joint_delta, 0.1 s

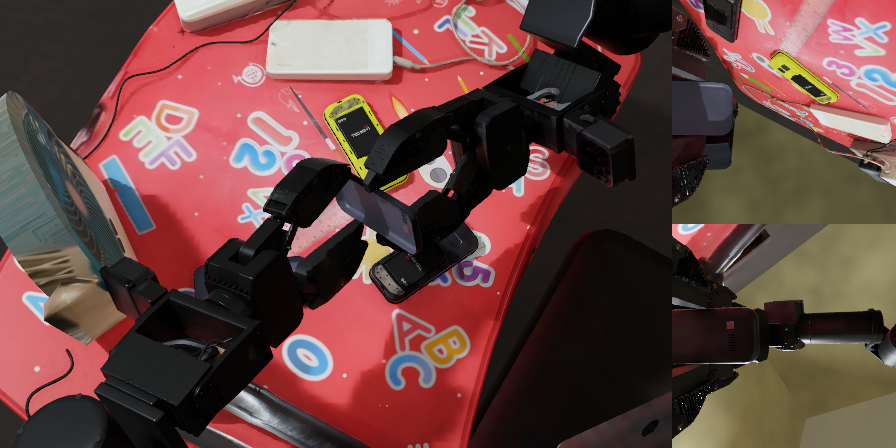R joints -8 -27 36 -58 74 -63 -46, 288 -15 140, 34 93 17, 43 -31 85, 50. L joints -28 22 -34 -49 119 80 7, 318 -14 126, -12 -95 -29, 42 -31 85, 50. Camera 126 324 985, 20 -33 -92, -85 -52 0

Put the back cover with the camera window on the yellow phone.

R499500500501500500500488 L500500500500500500500513
